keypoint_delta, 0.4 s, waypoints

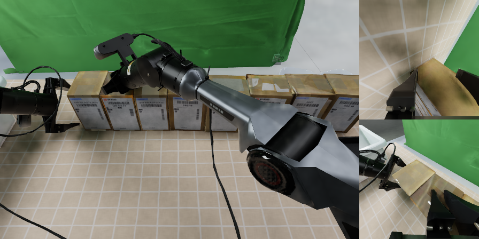R -162 367 469, -55 60 57, 72 1 69, 23. L -320 458 461, 39 71 59, -1 -63 78, 92. Camera 519, -2 75 67, 100 2 0

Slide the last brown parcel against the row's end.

R501488498495494500502494507 L499490490500500498499496507
